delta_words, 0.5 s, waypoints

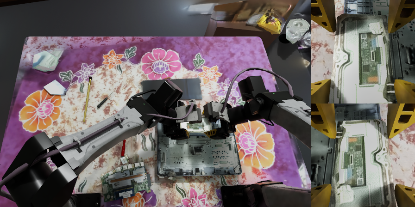R 186 597 149, -70 71 -5, 0 7 100, 68. L 108 598 148, 68 73 -5, 1 -8 -100, 67. Camera 672, 0 94 35, 100 0 0

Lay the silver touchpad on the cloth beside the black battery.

R up 19 away 11 tipaway 4 open 26 L left 3 up 18 away 11 tipaway 3 cw 1 tipright 1 close 15
